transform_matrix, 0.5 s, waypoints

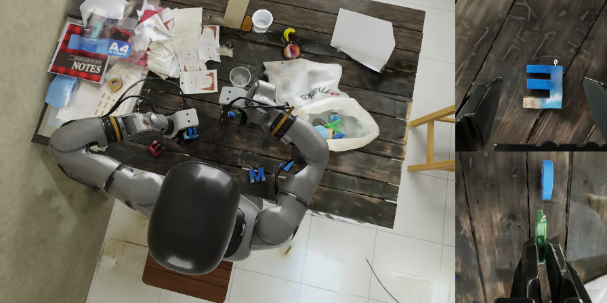R 293 -18 83, -2 16 -99, 100 0 -2, 6. L 212 141 37, 24 -40 -88, -86 -51 -1, 67. Camera 60 -26 800, 15 4 -99, 26 -97 0
right matrix: 0.003 1.000 -0.024 0.293 0.987 0.001 0.158 -0.018 0.158 -0.024 -0.987 0.083; gripper: 0.006
left matrix: 0.445 -0.861 0.244 0.212 -0.764 -0.508 -0.399 0.141 0.468 -0.008 -0.884 0.037; gripper: 0.067

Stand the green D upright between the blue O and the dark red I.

right matrix: 0.006 1.000 -0.016 0.294 0.987 -0.003 0.158 -0.019 0.158 -0.017 -0.987 0.055; gripper: 0.000
left matrix: 0.456 -0.860 0.231 0.208 -0.762 -0.511 -0.398 0.142 0.460 0.005 -0.888 0.030
